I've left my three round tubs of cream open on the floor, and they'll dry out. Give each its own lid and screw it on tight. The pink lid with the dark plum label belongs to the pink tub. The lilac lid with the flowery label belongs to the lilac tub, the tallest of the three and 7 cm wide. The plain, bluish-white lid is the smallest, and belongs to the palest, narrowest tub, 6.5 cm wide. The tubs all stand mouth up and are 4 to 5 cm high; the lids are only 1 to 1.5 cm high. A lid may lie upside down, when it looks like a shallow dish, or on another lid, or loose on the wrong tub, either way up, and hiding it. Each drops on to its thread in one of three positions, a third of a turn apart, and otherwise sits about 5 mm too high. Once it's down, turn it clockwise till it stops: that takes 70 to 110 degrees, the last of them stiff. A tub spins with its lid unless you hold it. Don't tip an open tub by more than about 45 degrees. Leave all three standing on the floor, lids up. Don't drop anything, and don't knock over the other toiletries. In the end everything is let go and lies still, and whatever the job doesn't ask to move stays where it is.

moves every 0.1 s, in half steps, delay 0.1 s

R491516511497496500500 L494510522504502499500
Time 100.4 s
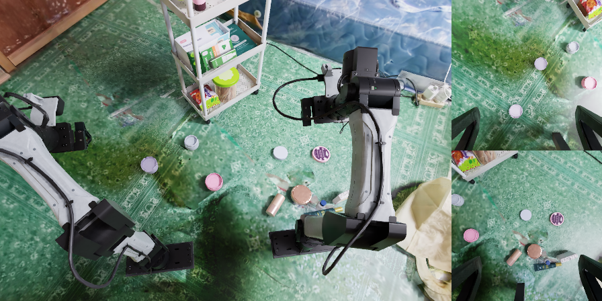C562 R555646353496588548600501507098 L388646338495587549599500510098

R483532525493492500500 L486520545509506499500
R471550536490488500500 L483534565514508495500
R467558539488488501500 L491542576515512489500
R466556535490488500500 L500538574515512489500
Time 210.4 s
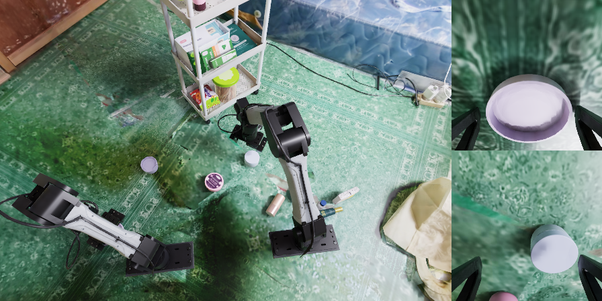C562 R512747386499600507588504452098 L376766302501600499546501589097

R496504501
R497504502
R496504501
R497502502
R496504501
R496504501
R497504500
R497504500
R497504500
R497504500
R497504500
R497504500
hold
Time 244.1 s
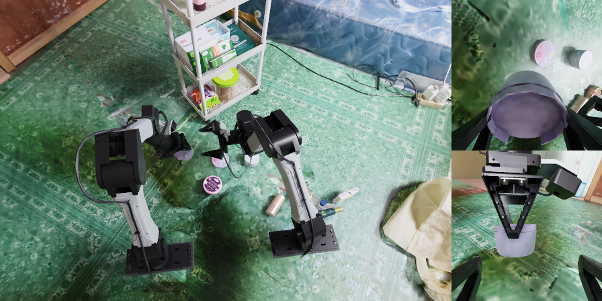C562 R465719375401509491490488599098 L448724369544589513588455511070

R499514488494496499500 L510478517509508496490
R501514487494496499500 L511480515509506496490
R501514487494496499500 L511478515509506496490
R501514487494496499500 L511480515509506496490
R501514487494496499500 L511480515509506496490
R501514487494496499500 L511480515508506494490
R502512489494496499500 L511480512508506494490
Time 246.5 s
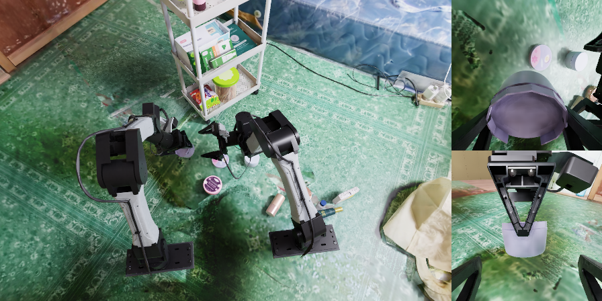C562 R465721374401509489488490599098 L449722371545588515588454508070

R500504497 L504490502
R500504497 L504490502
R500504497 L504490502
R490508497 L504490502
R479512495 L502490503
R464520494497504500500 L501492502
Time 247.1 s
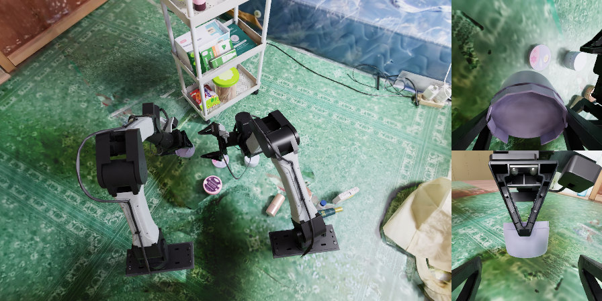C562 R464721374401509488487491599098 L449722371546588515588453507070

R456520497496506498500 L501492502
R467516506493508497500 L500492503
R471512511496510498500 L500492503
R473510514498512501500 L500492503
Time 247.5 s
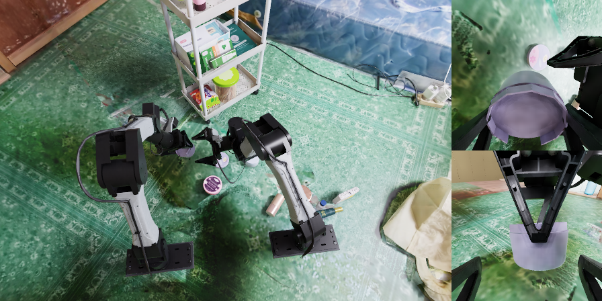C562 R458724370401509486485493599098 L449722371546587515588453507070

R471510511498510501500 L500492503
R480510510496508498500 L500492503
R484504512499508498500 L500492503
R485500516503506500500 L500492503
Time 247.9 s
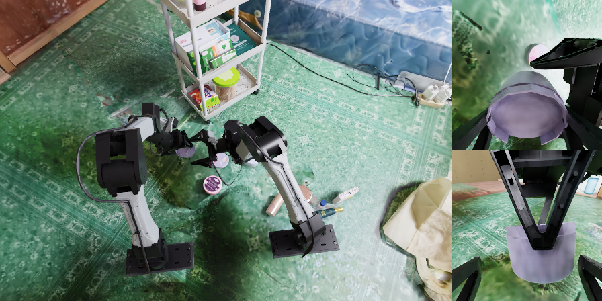C562 R454726370401509486486494599098 L449722371546587515588453507070

R483500515503504500500 L498494501
R483504510 L500492503
R483502510503504500500 L500494503
R481504508504504502500 L498494501
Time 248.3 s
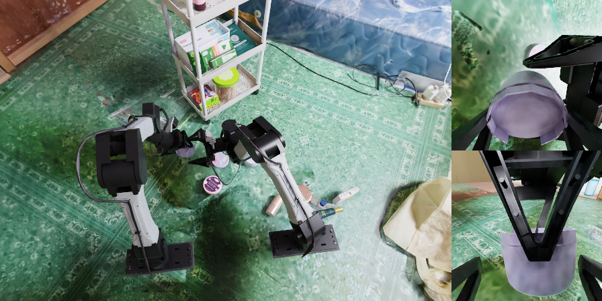C562 R452726370401508486485493599098 L449722371546587515588453507070

R485504511 L498494501
R493502510 L498494501
R497500512502506499500 L498494501
R498498514503506500500 L498494501
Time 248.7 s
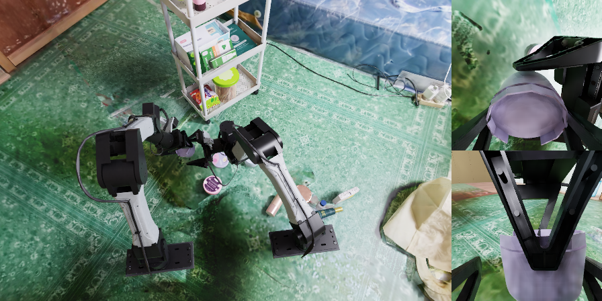C562 R450727369401507485484492598098 L449722371546587515588453507070

R498496514504506499500 L498494501
R498496514504506499500 L498494501
R498498514504506499500 L498494501
R498494514506506501500 L500494500
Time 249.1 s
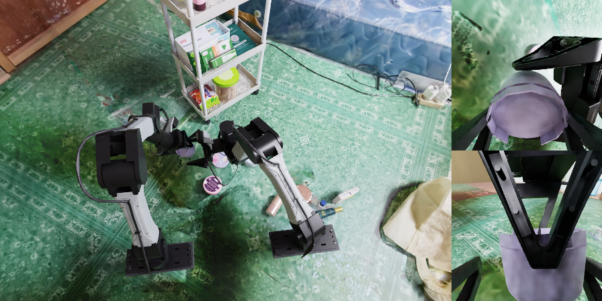C562 R450727369401508485484493599098 L449722371546587515588452507070

R498494514506506501500
R498494514506506501500
R498494514506506501500
R498496514506506501500
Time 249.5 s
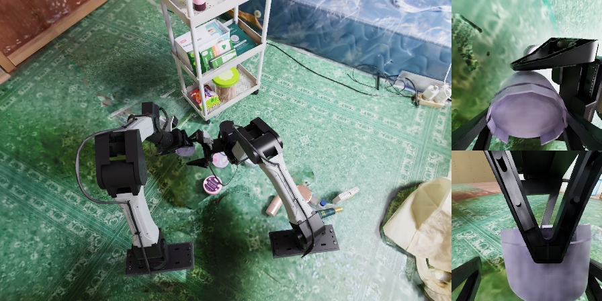C562 R450727370401508485484493599098 L449721371546587516588452506070

R498496511506504501500
R499496508
R500498507
R501498504
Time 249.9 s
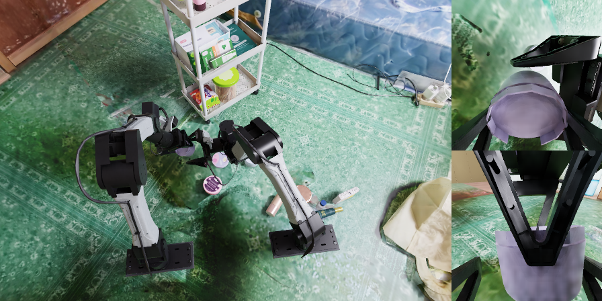C562 R449727370401508486485492599098 L449721371546587516588452506070

R501498504
R501498504
R501498504
R501498504
R501498504
R501498504
R501498504
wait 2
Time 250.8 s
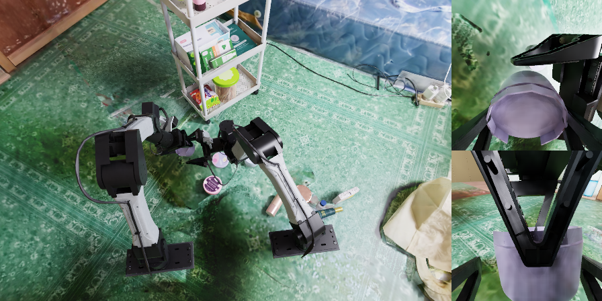C562 R449727371401508487486491599098 L449721371546587516588452506070

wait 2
R501498502500502500460
R501498502500502500460
R501498502500500500460
R502498496500498500460 L498500504
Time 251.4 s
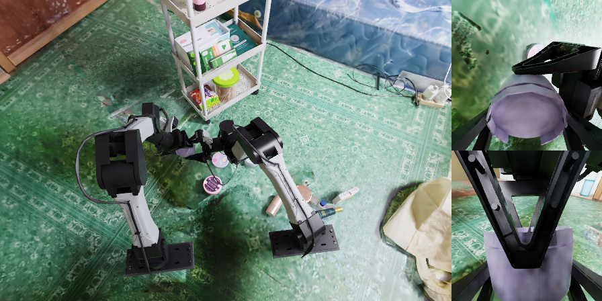C562 R449727372401508489488491599066 L450721370546587516588452506070

R502498496498498501460 L498500504
R502498496498498501460
R517498510498502501490 L498500504501500502529
R529498523500506500490 L498498504501500502529
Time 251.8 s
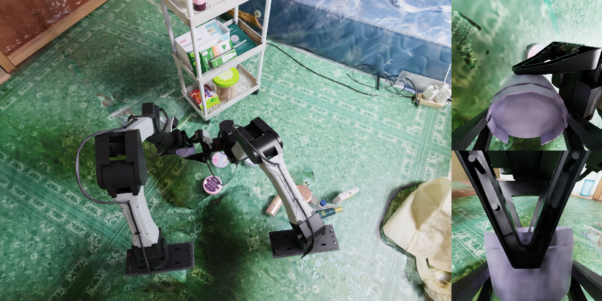C562 R449727372401508489488491599066 L450721371546587516588452506072

R548496539500510500490 L497496502500500500523
R567496555499516498490 L496494501
R557494545500514500490 L496496501
R559490541500512500490 L488478497
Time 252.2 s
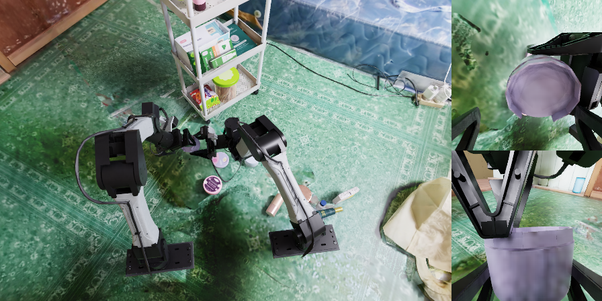C562 R455727378401509495495492600066 L450721371547587516587452506097

R561488540500512500490 L478462494
R551488530500510500490 L476462500
R562484534501512502490 L477462509501498504500
R567482535501512502490 L482468506493496507500
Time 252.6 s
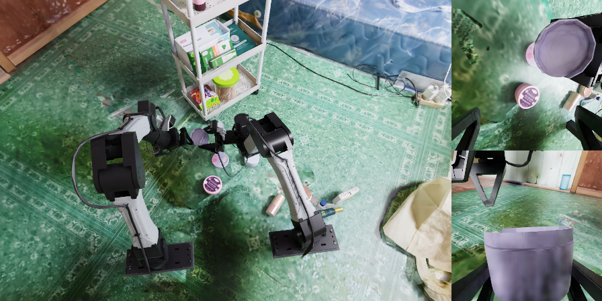C562 R464728385401510503502492600066 L448716369547587515587452507097

R554480527501510502490 L485478506493496507500
R561478530501510502490 L501508514487490512500
R567476531501512502490 L521540515476482518500
R554476523503508500490 L521546512475482516500
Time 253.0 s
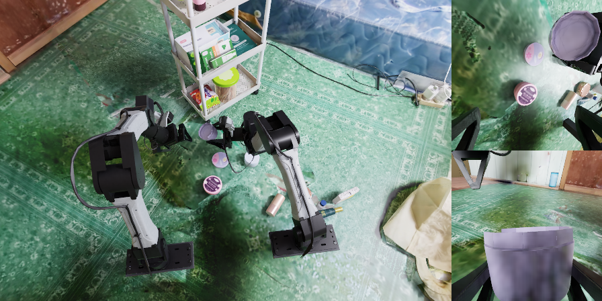C562 R472729391401510511510493599066 L448712371545588514588453510097

R563472526504510502490 L531574502465478520500
R567468528504512502490 L532588499462474525500
R555466522504508502490 L523578501466476525500
R565462525507510503490 L528580497467474526500
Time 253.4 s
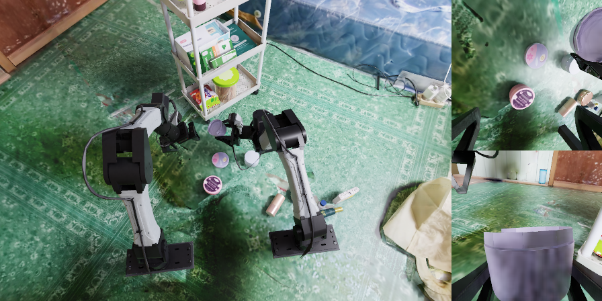C562 R482730396402511519519495598066 L455718372538592507590461522097

R569458527507510503490 L528584497468470531500
R557458521507508503490 L522576496473474527500
R564456520507508503490 L526582491471474531500
R568456520507510503490 L527586490473470534500
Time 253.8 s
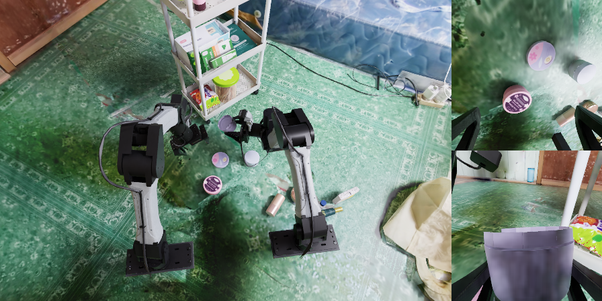C562 R492730401404511527527495596066 L462726373529596500590473535097

R558458515507506503490 L520578493479474532500
R563458516506508501490 L525584484479472535500
R568456515506508501490 L525586487482470540500
R557454511508506501490 L521580488484472536500
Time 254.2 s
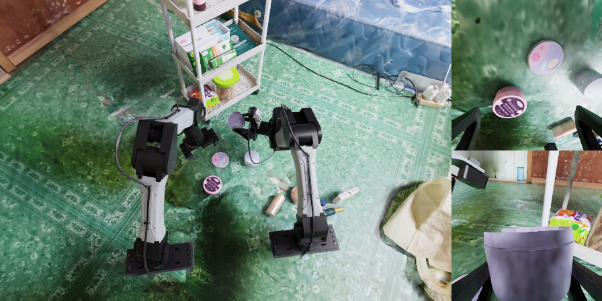C562 R502730405407512534534496594066 L469734373519598495588486546097

R568454512508508501490 L520582483487476537500
R573458509508510501490 L516580488490476537500
R559458507508506501490 L506568491493480532500
R558458505508506501490 L500560497496488525500
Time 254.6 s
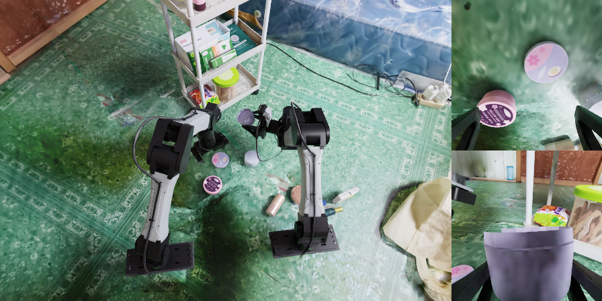C562 R513729408410512542542496591066 L477742372508599493584498555097

R550458504508504501490 L494550505498496518500
R548458502508504501490 L493546510501500514500
R540458501507502503490 L492546503499502513500
R522462504508500501490 L497546507499504513500
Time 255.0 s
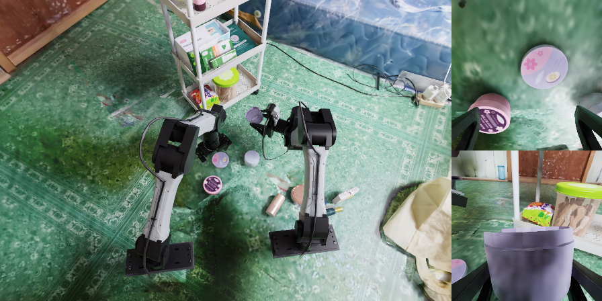C562 R521729410413512547547495588066 L478745373504600494582500557097

R505464506508498501490 L500548507501506514500
R499466508510496503490 L500548507502506513500
R497468512510496503490 L498548504501508512500
R498472511507496503490 L493544500499506513500
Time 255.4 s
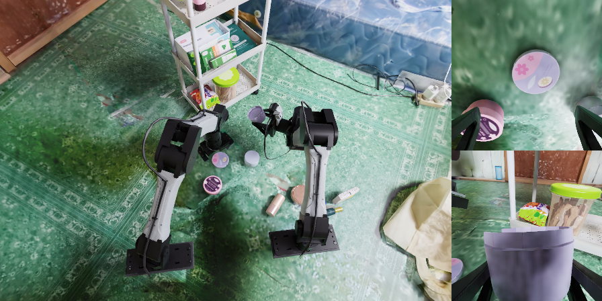C562 R522729411413511549548493587066 L480746376504600497583498556097

R494482509505498504490 L493546500498506514500
R491490509 L494546502499508513500
R491496511 L498548504499508513500
R489502508 L494546499498508511500
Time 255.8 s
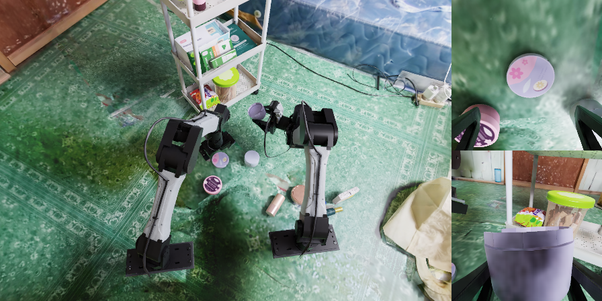C562 R523726413414509549549490587066 L481747378504600499584497554097

R490502503 L492544496497506512500
R491498501 L487540492497506512500
R493496500 L489540491495504514500
R493496500 L487540489495504514500
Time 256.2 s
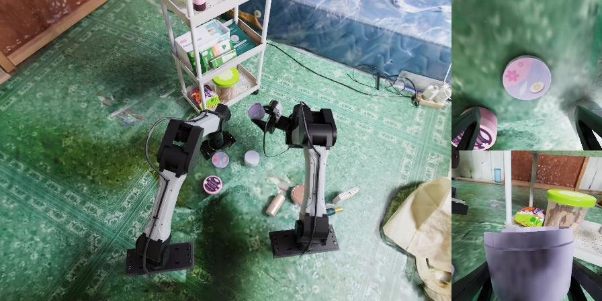C562 R522727413414509549549490587066 L482748378504600501584496553097

R493496500 L487540489495504514500
R493496500 L487540489495504514500
R494496499 L487540489494504512500
R496496501 L487542489494504512500
L487542489494504512500
L486542488494504512500
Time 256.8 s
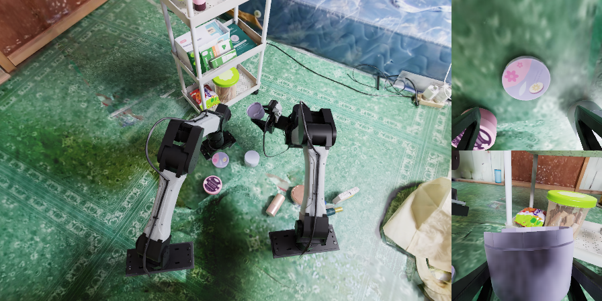C562 R521727414413509549548491587066 L482748379504600501585496553097

L486540488494504512500
L486540488494504512500
L486540488494504512500
L486540488494504512500
L486540488494504512500
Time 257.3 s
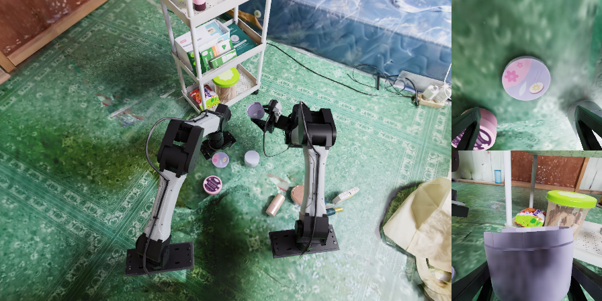C562 R521726414413509549548491587066 L482748379504600501585496553097

L487534489495504511500
L493520493499502508500
L497506500
hold
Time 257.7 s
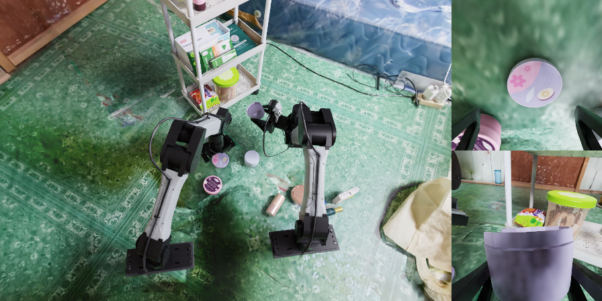C562 R521726414413509549548491587066 L481753377500600498585501552097

hold
hold
hold
hold
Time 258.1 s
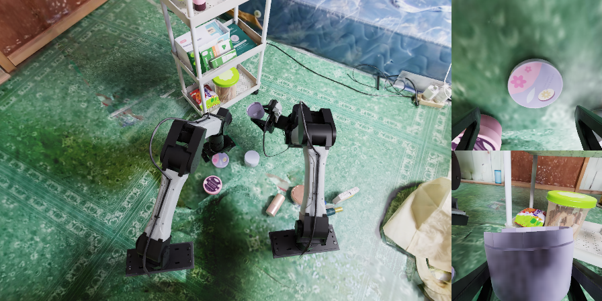C562 R521726414413509549548491587066 L481753377499600499586501552097

L502514503
L506526505497500500500
L509540509
L509542506
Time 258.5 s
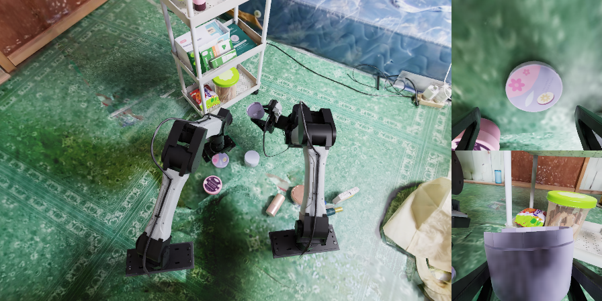C562 R521726414413509549548491587066 L481755378499600499586502552097

L510538503
L509522506
L509516506
L506514505
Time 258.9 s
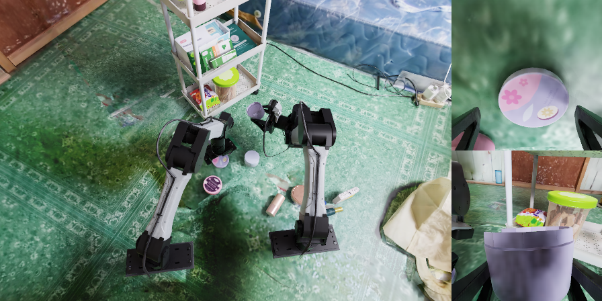C562 R521726414413509549548491587066 L482761378498600497586503551097

L506518505
L504520502
L504520502
L504518502
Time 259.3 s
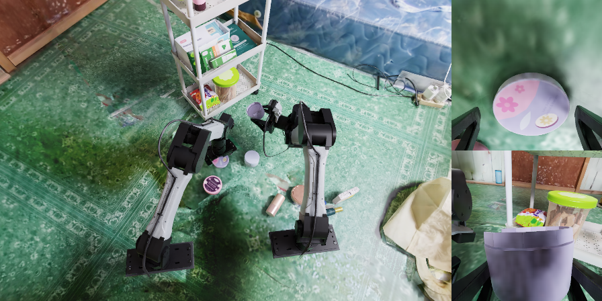C562 R521726414413509549548491587066 L482764378498600498586503551097

L504514502
L502508503
L504504502
L504502502
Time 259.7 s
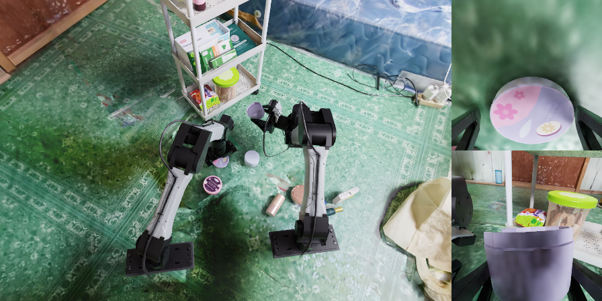C562 R521726414413509549548491587066 L482766378498600498586503551097

L504502502
L504502502
L504502502
L502502503
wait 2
L503502500500498500460
L503502500500498500460
L502502499500498500460
L499502498500498500460
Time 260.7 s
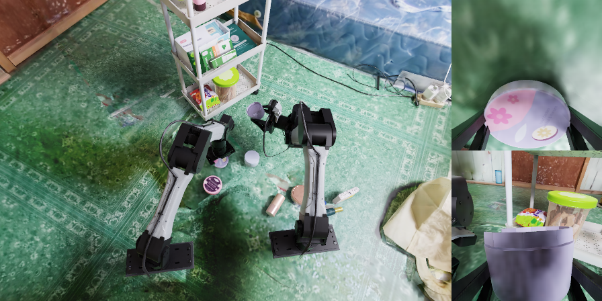C562 R521726414413509549548491587066 L483766379498600498586502551076

L500502500500498500460
L499502498500498500460
R490500497500496500490 L499474498
R478500494 L499448498
R467500492500492500490 L499418498
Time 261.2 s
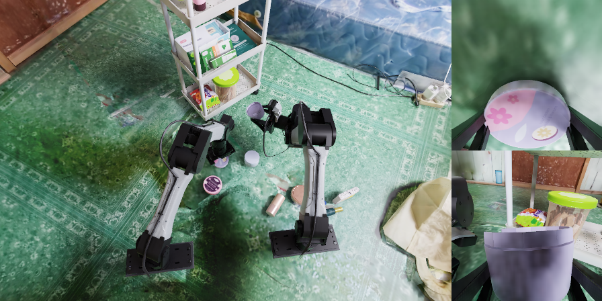C562 R521726413413508548548491587066 L483766378498600498586503551076

R463502490500492500490 L502390506
R465502489500492500490 L507368517508498497490
R462504488500490500490 L497368517507488493490
R455504486500490500490 L489380515506480491490
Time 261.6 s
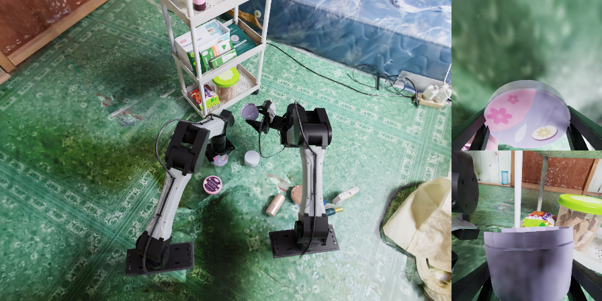C562 R514726412411508544543491590066 L482755377497600495586505551076

R450502482500488500490 L474400512505466486490
R447502482500488500490 L460416507503456483490
R449502480498488501490 L447430499500448483490
R452502481498488501490 L445438493497444482490
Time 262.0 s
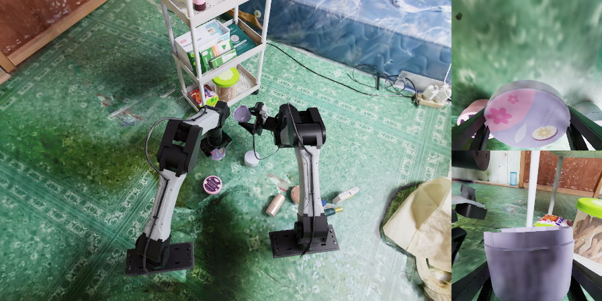C562 R506726409408508538537490592066 L478744378501600495579502562076

R453502480497490500490 L454438491496444481490
R453502480497490500490 L459436491498444480490
R452500478498490501490 L460434489498444480490
R452500478498490501490 L459434488498444480490
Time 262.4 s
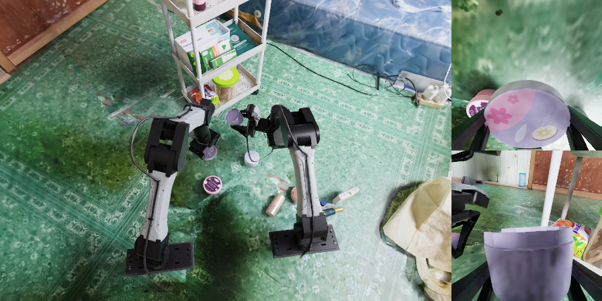C562 R497726406405508531531490595066 L470739376508599493560501580076

R454502477497490500490 L459434485498444480490
R455504476497490500490 L460436482496444478490
R455504476497490500490 L462436481496444478490
R455504476497490500490 L463438480496446478490
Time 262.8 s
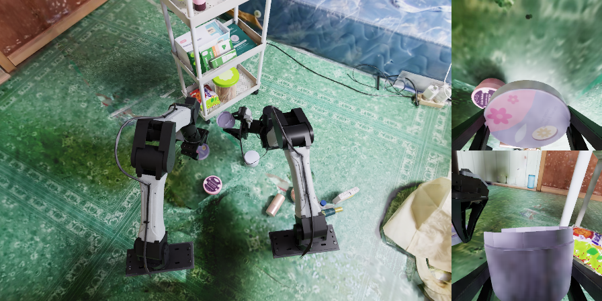C562 R489726402403507525524490597066 L463734373517598494537500593076

R456504473497490500490 L465438476495446479490
R456504473497490500490 L467438475495446479490
R457504472497490500490 L467440475494444477490
R457504472497490500490 L467440472494444477490
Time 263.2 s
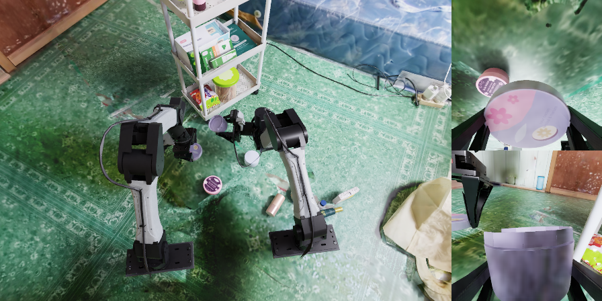C562 R481726398402507518517490598066 L456728370525597495512502599076

R456504470497490500490 L469440471494444477490
R458504469497490500490 L472440468494446477490
R458504469497490500490 L475442469495446476490
R459504468496490498490 L475444466492446476490
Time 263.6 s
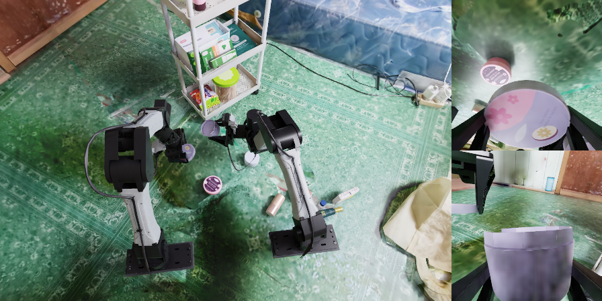C562 R473726392401507511510490599066 L451722366534594499486506599076

R459504468496490498490 L476444463491446474490
R461504467497490500490 L477444462491446474490
R461502467499490498490 L481444460491448474490
R461502467499490498490 L483444460491448474490
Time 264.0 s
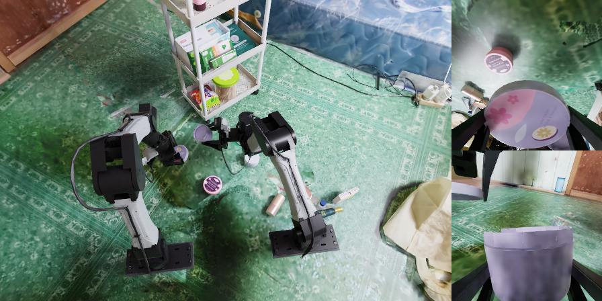C562 R465726387400508504504490599066 L445717361541591505462513591076

R463502465499490498490 L490454480496462478490
R463502465499490498490 L496466498501474484490
R464502464499490498490 L503478515507488490490
R465502466499490498490 L504482526513494493490
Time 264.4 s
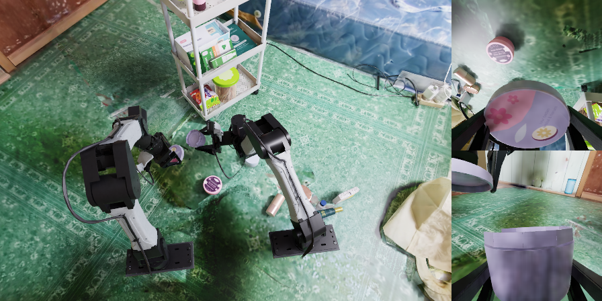C562 R459726381400508498497491600066 L443713360546588510448517584076

R478502476499494498490 L505482521511496495490
R482502478499494498490 L505484521509498496490
R484502482 L505486524509500496490
R483502480499494498490 L506488525510502497490
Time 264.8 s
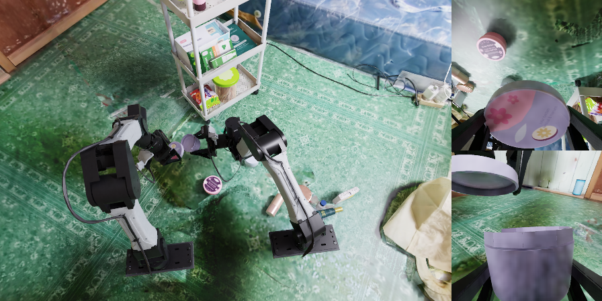C562 R454726376401508493492491599066 L443712363545588516447512584076

R483502480 L506492523508502497490
R491500487 L508492514505502496490
R493500490500498500490 L507492513505502496490
R493500490 L508492514506502498490
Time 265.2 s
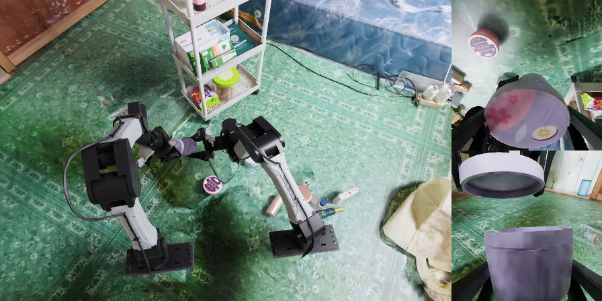C562 R451726374401508490489491599066 L443712366545588518448509585076

R491500487500496500490 L506492515506504498490
R488502484 L506494515506504498490
R492502489 L504494512506502498490
R496504495 L505494506
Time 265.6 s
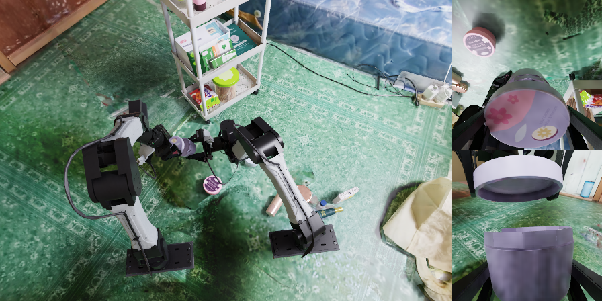C562 R450726372401508488487490599066 L443712368545587519448508585076

L505492504
L506492501
L506492501
L503492500
L503492500
L503494500
L503494500
L503492500
L503494500
L503492500
L503492500
L503492500
L503492500
L503494500
L503494500
L503494500
L503494500
L503494500
L503494500
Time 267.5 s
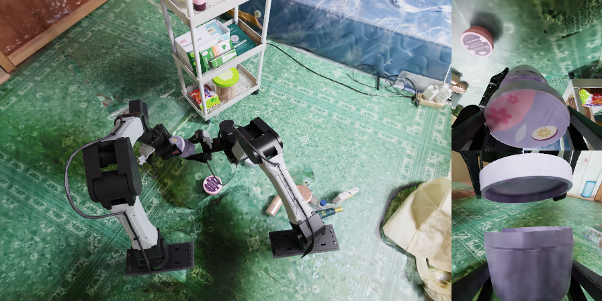C562 R449726371401508488487491599066 L443712369545587520448507585076

L503494500
L503494500
L500494500
L500496500
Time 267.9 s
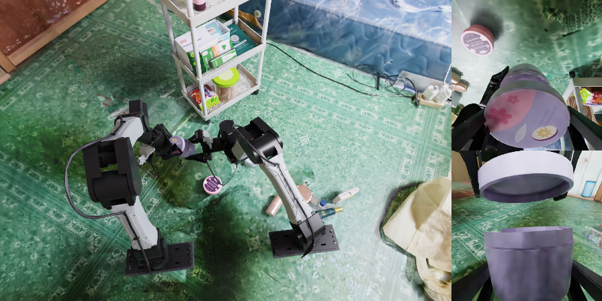C562 R449726371401508488487491599066 L444712369546587520449507586076

L500496500
L504500499500502500490
L508506497497502500490
L512514496494504499490
L516520495494504499490
L515526497494504499490
L513526501494504499490
L510528500
